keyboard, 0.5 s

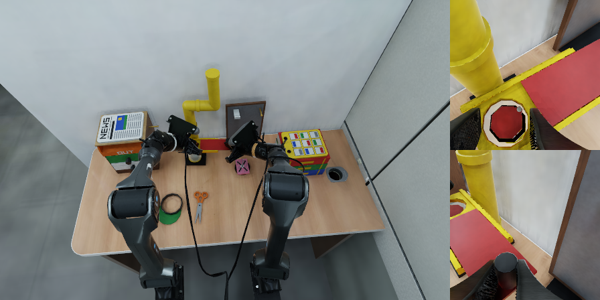R -1 798 564, -67 48 57, 65 0 76, 17. L -145 797 562, 34 77 53, 86 -3 -51, 42. Camera 916, -2 83 55, 100 2 0

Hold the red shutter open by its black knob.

R> a30 w1 e1 x6 L> a5 r29 s11
